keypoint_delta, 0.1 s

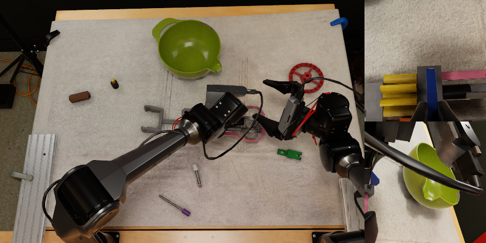R 147 801 370, -77 25 59, 22 -76 61, 88. L 31 889 370, 5 86 51, 100 0 -9, 8. Camera 968, -6 93 37, 100 7 0

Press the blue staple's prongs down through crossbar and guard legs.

R500500500499504497501497503 L500509500491500499506500497
